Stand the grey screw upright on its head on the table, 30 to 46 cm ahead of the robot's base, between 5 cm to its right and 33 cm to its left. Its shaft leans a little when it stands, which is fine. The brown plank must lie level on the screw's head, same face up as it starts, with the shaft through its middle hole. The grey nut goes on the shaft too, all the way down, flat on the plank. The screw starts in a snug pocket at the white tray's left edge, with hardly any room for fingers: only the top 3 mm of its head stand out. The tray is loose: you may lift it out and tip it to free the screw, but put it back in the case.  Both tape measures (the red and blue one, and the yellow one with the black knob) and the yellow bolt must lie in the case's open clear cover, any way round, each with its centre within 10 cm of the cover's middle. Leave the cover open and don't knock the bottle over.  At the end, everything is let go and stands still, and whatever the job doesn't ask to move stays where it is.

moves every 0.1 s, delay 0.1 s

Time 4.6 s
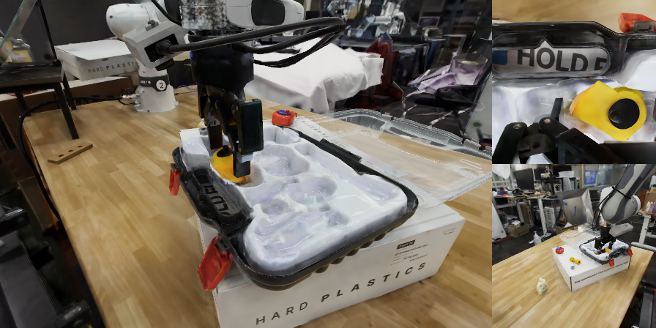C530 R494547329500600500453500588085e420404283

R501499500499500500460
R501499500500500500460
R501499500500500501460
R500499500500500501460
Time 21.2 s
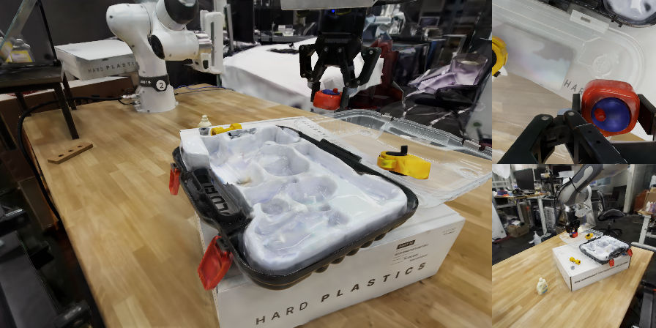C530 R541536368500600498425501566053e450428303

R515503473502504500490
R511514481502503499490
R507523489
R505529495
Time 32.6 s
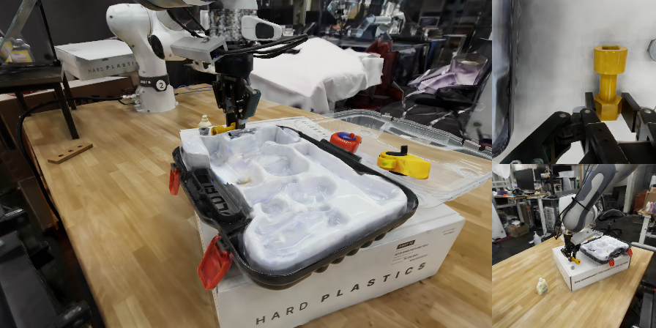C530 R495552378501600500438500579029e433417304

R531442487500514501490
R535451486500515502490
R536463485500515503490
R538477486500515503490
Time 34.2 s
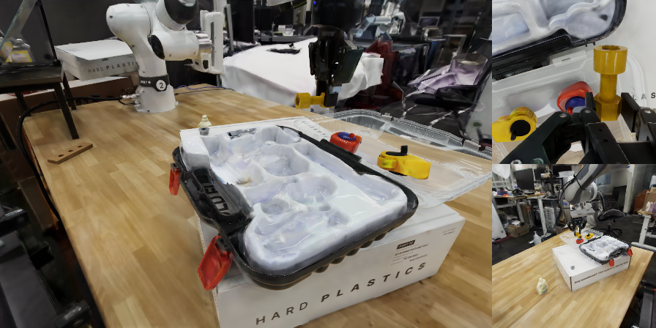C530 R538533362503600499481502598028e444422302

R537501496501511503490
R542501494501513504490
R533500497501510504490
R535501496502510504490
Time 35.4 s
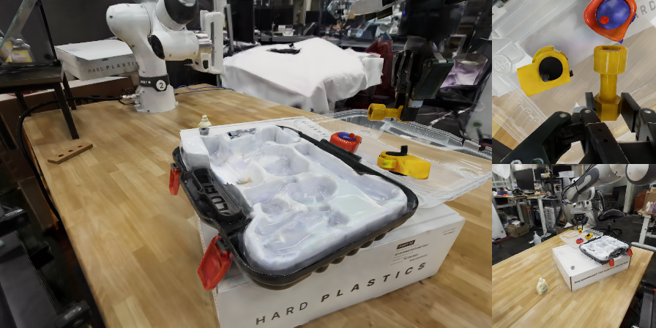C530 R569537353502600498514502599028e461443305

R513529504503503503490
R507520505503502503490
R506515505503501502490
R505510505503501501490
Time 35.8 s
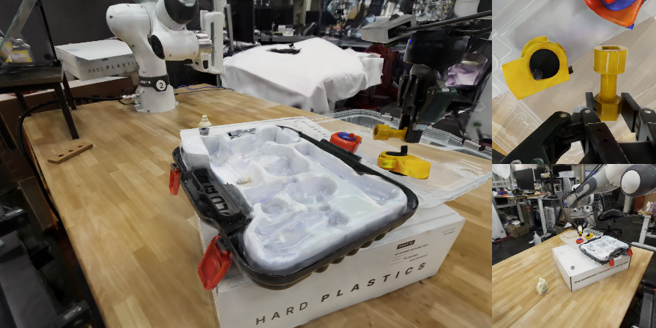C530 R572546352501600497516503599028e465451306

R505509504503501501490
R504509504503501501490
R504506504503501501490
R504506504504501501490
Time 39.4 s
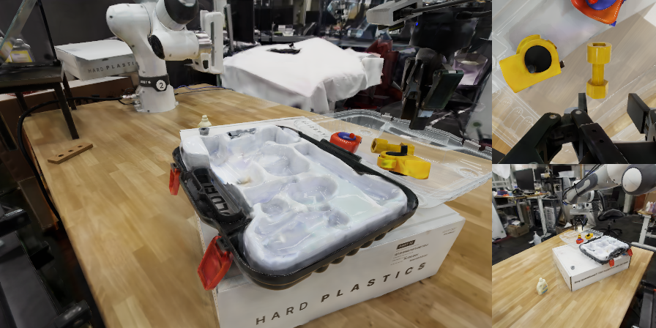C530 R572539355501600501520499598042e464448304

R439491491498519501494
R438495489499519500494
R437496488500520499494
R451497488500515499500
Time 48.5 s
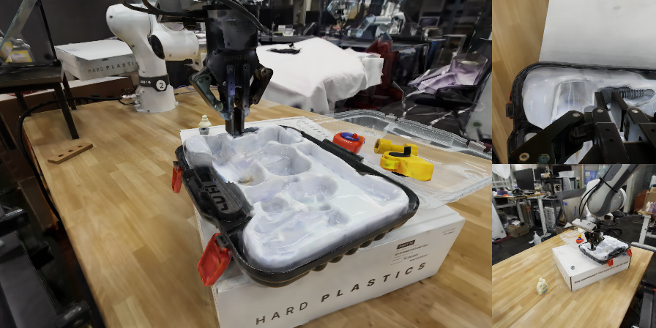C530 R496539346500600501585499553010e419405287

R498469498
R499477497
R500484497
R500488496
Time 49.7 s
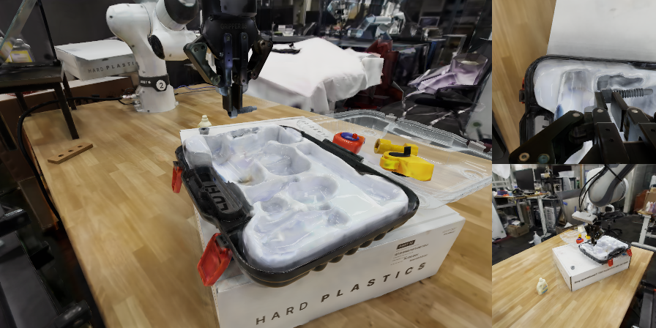C530 R495530345500600500585500553010e415403282

R500502500
R500502500
R500502500
R500502500
R500502500
R500502500
R500502500
R493500503500497501491
R485498506500495500491
R473498509500487500491
R463497511500481500491
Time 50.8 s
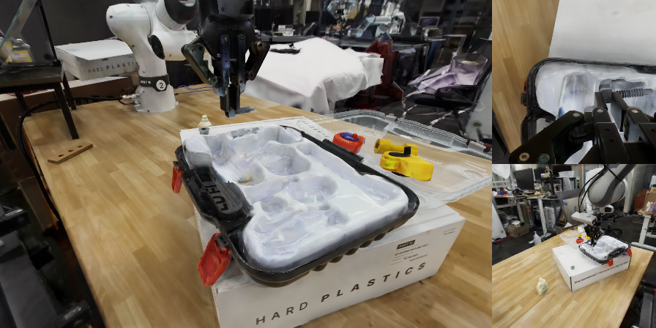C530 R493530346500600499584501554010e414403282

R455496512501476500491
R451494512502474500491
R460494508502479500491
R462494507502478500491
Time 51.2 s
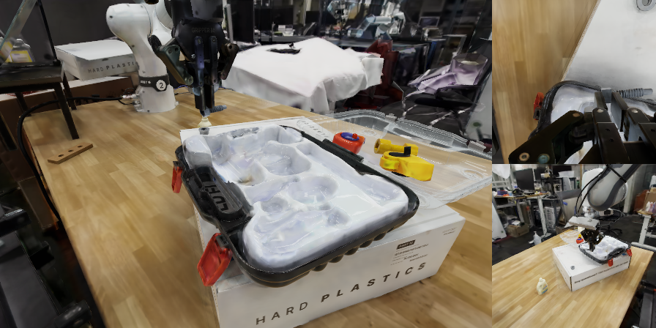C530 R483531351499600498573502568010e412402281

R463496506502476500491
R460504508502476500491
R457512509503477499491
R463514509503481499491
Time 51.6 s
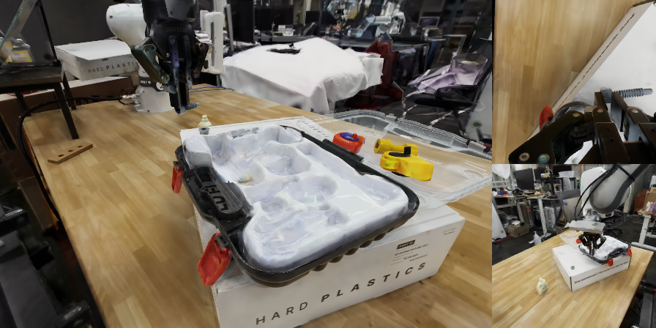C530 R471532354499600497555503583010e408402279

R467520508503479499491
R470524508503476500491
R470529509503474500491
R469534510503474500491
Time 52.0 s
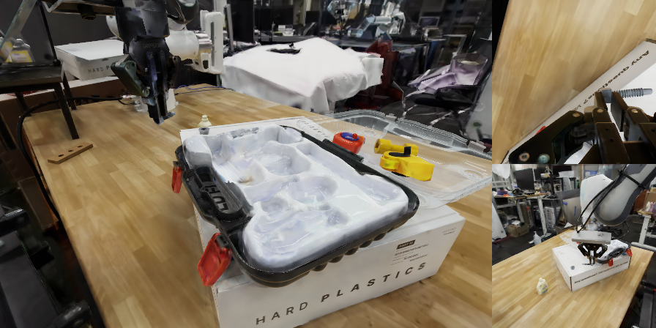C530 R461538356500600497537502593010e407402280

R476528509503480500491
R475530510502480500491
R474531511502478501491
R479526510502481501491
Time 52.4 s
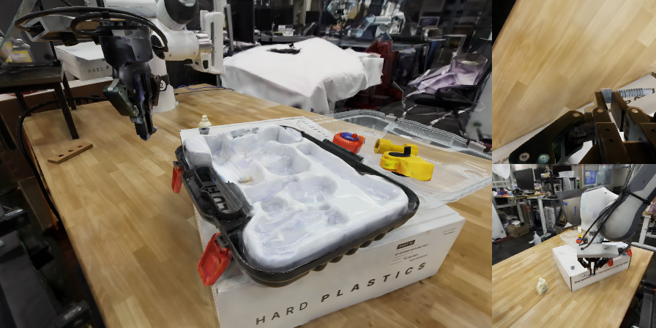C530 R452546358500600498517502599010e408403285

R477528511502480501491
R475531511503479500491
R479526510503482500491
R476529509502481500491
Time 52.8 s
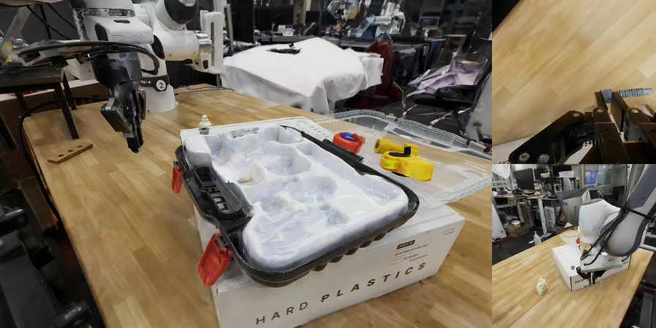C530 R445554361500600498498502600010e410404291

R475531510502478500491
R480525509502481500491
R479528509502480500491
R480527509502480500491
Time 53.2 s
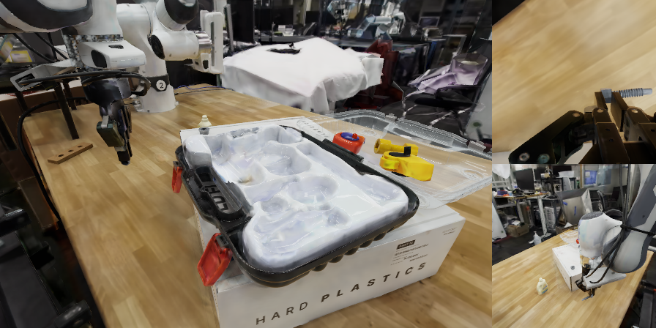C530 R437562363500600498480502598010e411407298

R484523508502483500491
R487522508502483500491
R490520508502484500491
R495514508502487499491
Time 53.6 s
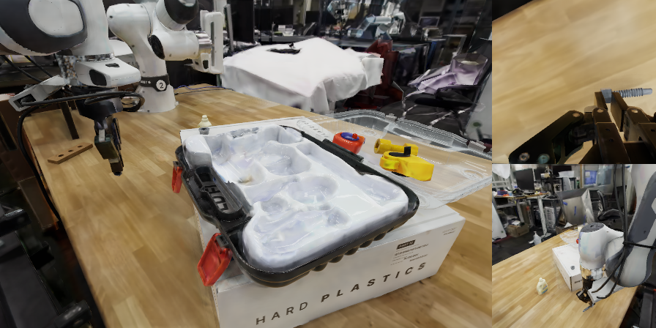C530 R431569364499600498465502594010e413410305

R496513508502491499491
R498512508502494499491
R499512507502495499491
R501510506502496499491
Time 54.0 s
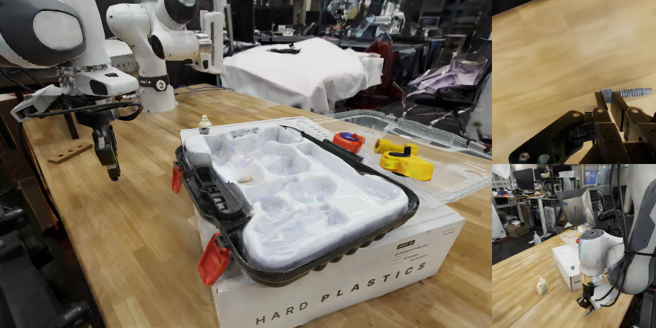C530 R428573364499600498458501591010e414412308

R503510506502497499491
R504510506502498499491
R504511505
R504511505
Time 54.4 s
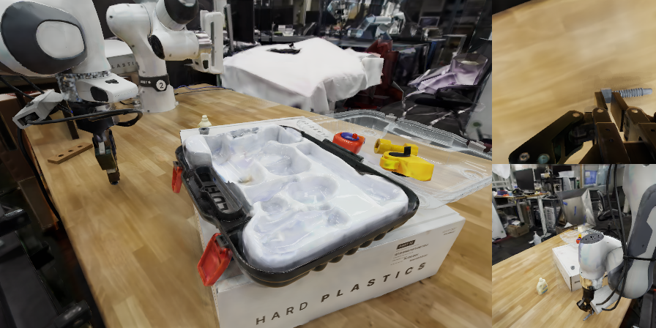C530 R427576365499600499457501590010e415414311

R505508505
R505505505
R506502505
R505501505502498498491
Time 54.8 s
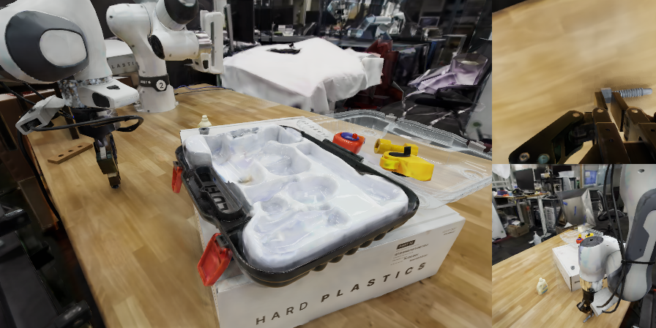C530 R427578365499600498457501590010e415415313

R505500504502498498491
R505500504
R504501503
R503501502
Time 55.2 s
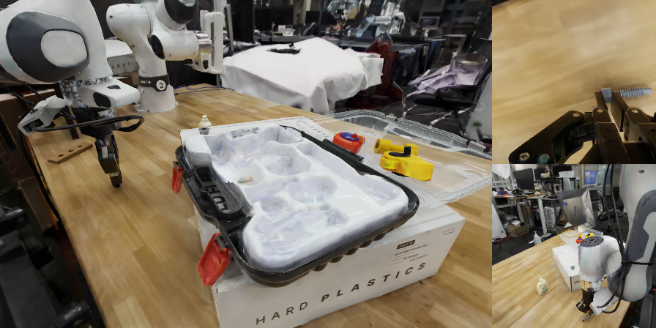C530 R428578366500600500456500590010e415415314

hold
hold
hold
hold
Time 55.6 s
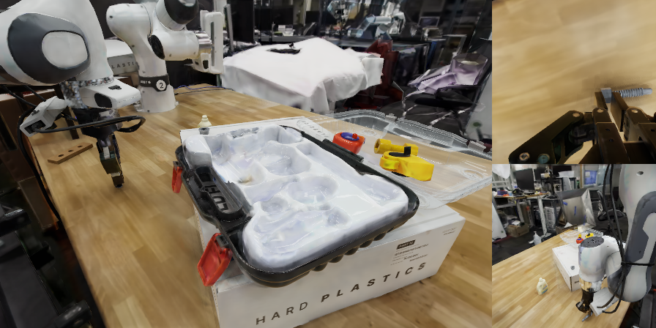C530 R429578366500600500456500590010e415416314

hold
hold
hold
R500499499499500500521
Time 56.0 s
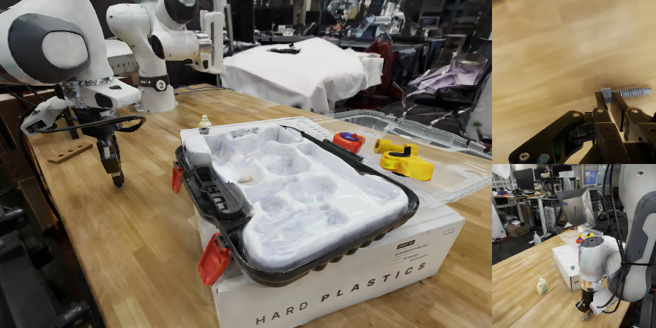C530 R429578366501600500455500590010e415416314

R500499499499500500521
R500499499499500500520
R499500499499500500512
R499493500498498501500
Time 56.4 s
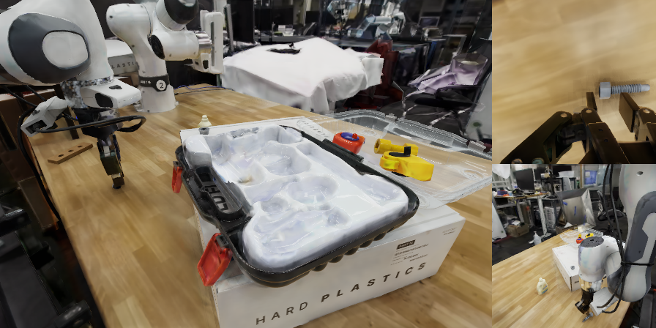C530 R429578366501600500455500590028e415416314

R498487502497496501500
R497485503494489502500
R496485504492484503500
R496487504490480504500
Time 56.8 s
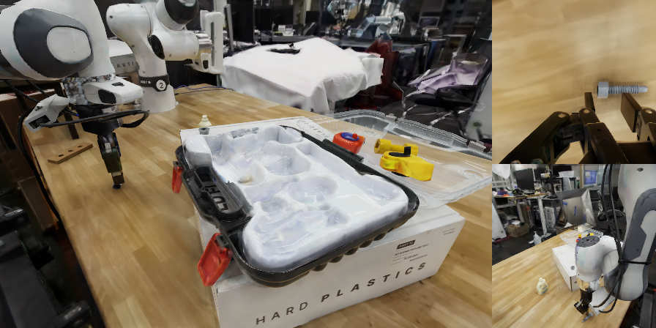C530 R428577367500600496449503586030e414415314

R497489505489478505500
R498491505488476505500
R498494506488476505500
R497496507488476505500
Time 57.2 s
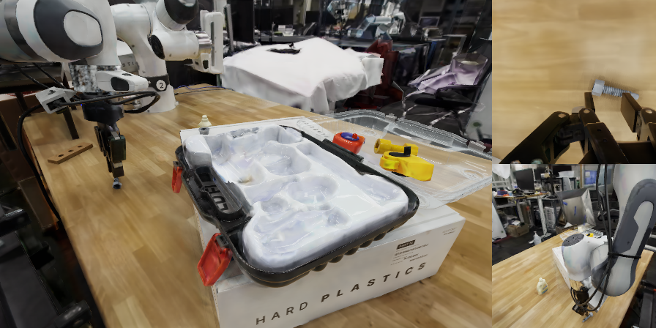C530 R427574368498599485431510571030e415415313

R496499508488476505500
R496501508488476505500
R496501509488476505500
R496501509488477505500
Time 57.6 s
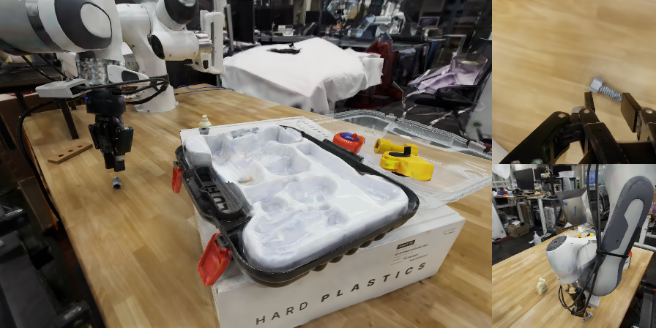C530 R426573370500596473415515550030e415417316

R495501509488477505500
R495500510487476505500
R495500510487476505500
R494500511487476505500
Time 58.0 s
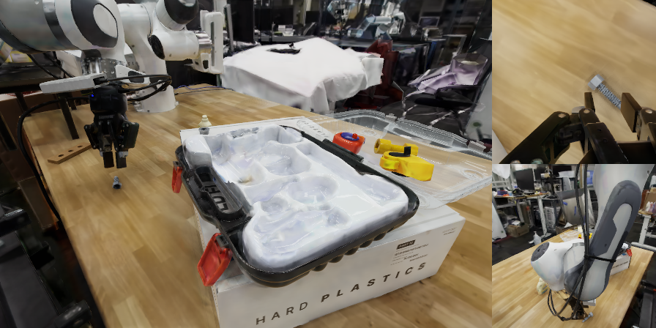C530 R426572371504593463406516529030e416420319

R494500511488476505500
R495500511488476505500
R495499511487476505500
R495499511487476505500
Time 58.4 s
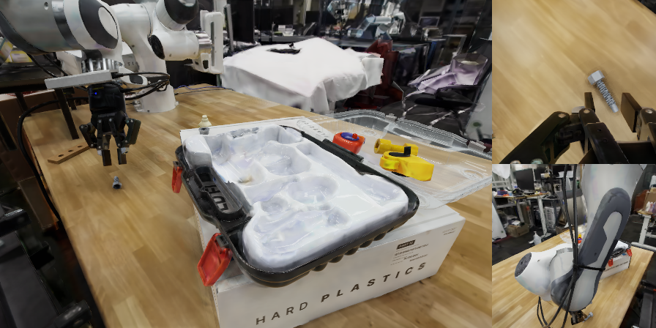C530 R425572373512587452401513499030e415425325

R495499511487476505500
R494499511488477505500
R495499510489478504500
R495499509490482504500
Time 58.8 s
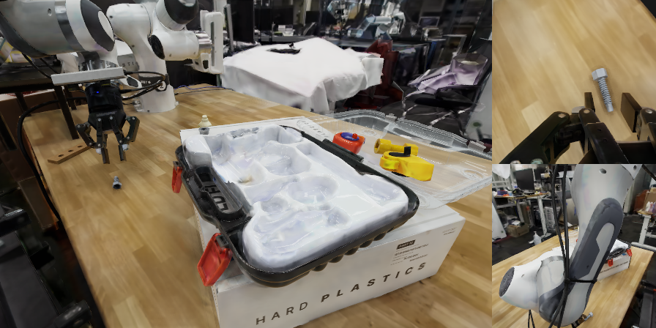C530 R424571375521581446404507473030e414429330

R495499508491485503500
R496499507494489503500
R497499506496492502500
R497499504497495502500
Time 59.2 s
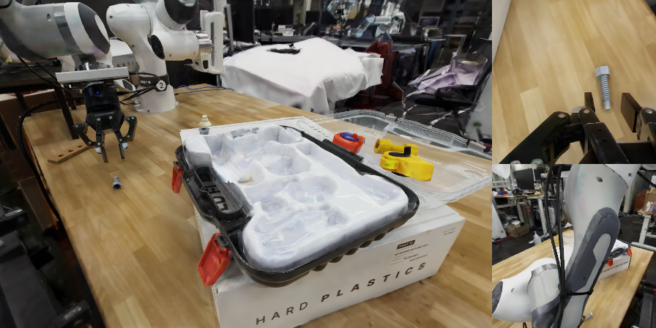C530 R423571377528578443409502458030e413432332

R497498503498497501500
R497498503
R497498503
R496498502
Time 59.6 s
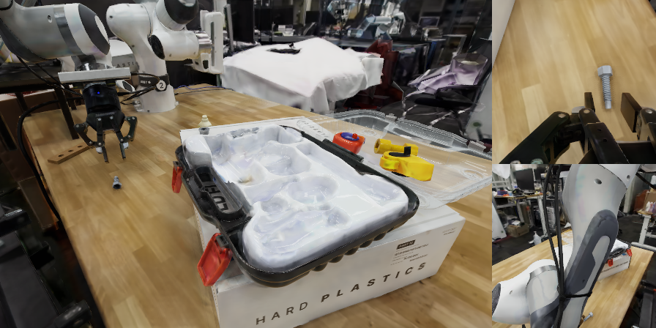C530 R423571377529577443410501456030e412433333

R497499502
R498499501
hold
hold
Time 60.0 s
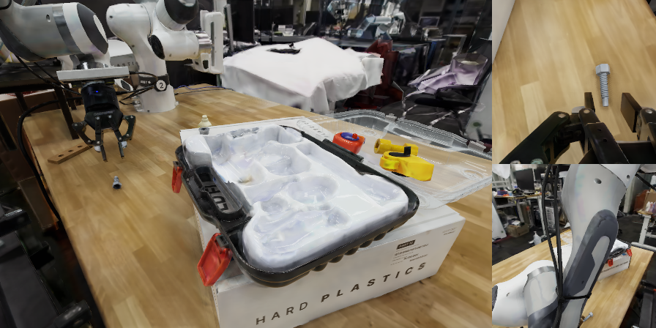C530 R422571378529577443411501455030e412433333

hold
hold
hold
hold
hold
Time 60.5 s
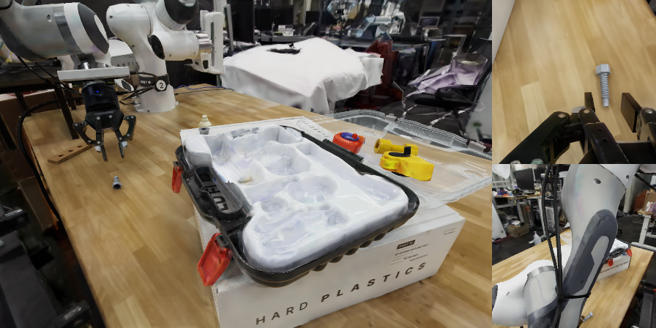C530 R423571378529577443411500455030e413433333

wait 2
R501507492
R502513485500498500500
R502512485
R501514484
R501514486
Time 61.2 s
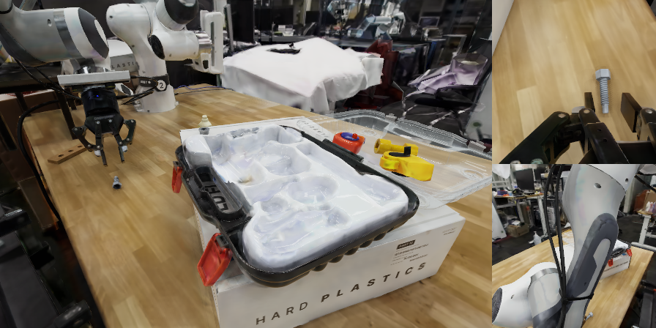C530 R423573375530576442411500454030e413434334

R503514487
R504514487
R503511490
R503511491503501499500
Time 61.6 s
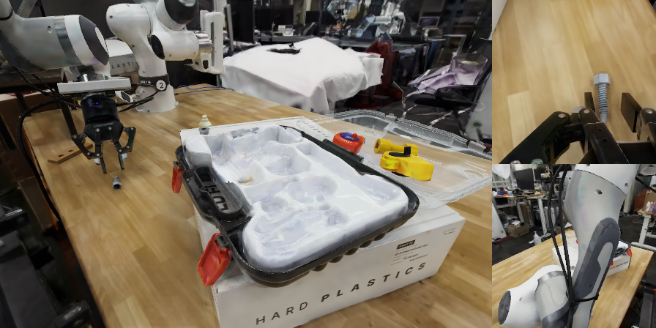C530 R424576372530576442412498453030e414434334

R503510492503501499500
R504510492503501498500
R503508494503501498500
R502508495503502498500
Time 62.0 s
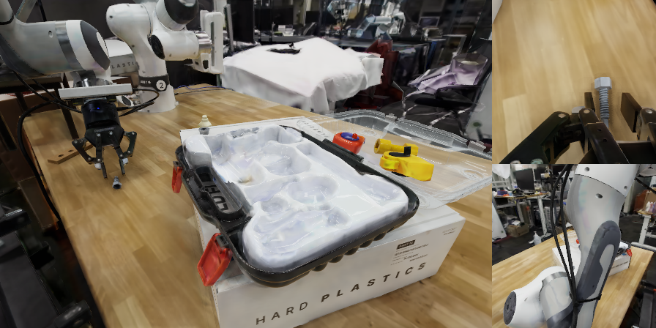C530 R425578370530576442412498452030e415435334

R501507496503502499500
R501507497503502499500
R501507497503502499500
R501508497503502498500
